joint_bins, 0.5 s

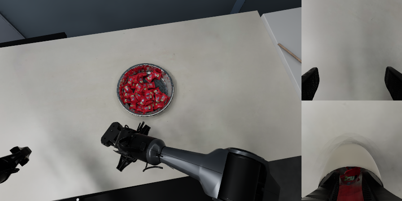R joints 59 108 -69 1 56 11, 174 5 60, -1 -2 -100, 71 -70 1, 28. L joints 24 54 -43 -1 60 -7, 202 367 160, 42 4 -91, 40 -90 14, 84. Camera 115 -43 760, 31 -5 -95, -18 -98 -1

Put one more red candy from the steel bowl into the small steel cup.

122 111 105 126 163 136 73 128 128 128 128 128 128 215
